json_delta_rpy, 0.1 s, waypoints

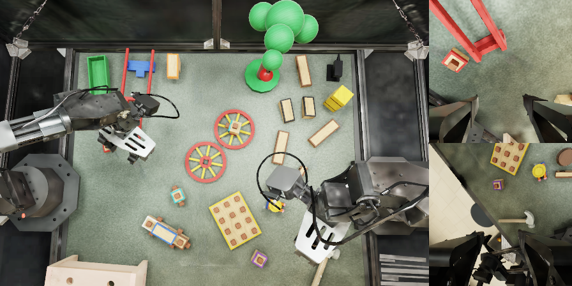R -79 -182 273, -43 5 -90, 72 -59 -38, 43. L 94 233 99, -31 19 -93, -52 -86 0, 48. Camera 14 -3 861, 15 1 -99, 1 -100 0

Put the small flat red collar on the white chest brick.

{"right": {"position": {"x": -0.6, "y": 0.0, "z": 0.5}, "rotation": {"roll": 0.2, "pitch": 0.1, "yaw": -0.2}, "grip": 0.76}, "left": {"position": {"x": 13.3, "y": 23.4, "z": -7.5}, "rotation": {"roll": -0.2, "pitch": -0.3, "yaw": 14.5}, "grip": 0.84}}
